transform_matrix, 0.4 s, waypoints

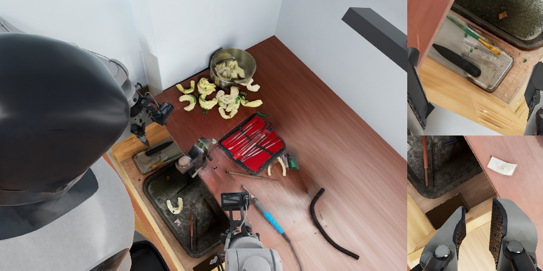R 336 -170 105, 26 46 -85, 87 -50 0, 20. L 299 246 53, 25 -40 -88, -85 -53 0, 82. Camera 139 -319 994, 27 43 -86, 85 -53 0
right matrix: 0.424 0.867 0.261 0.336 0.735 -0.498 0.461 -0.170 0.530 -0.004 -0.848 0.105; gripper: 0.020
left matrix: 0.466 -0.848 0.253 0.299 -0.748 -0.531 -0.400 0.246 0.473 -0.003 -0.881 0.053; gripper: 0.082

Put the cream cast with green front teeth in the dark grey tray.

right matrix: 0.424 0.867 0.261 0.336 0.736 -0.497 0.460 -0.170 0.528 -0.003 -0.849 0.105; gripper: 0.022
left matrix: 0.765 -0.490 0.418 0.371 -0.432 -0.872 -0.232 0.283 0.478 -0.003 -0.878 0.062; gripper: 0.083
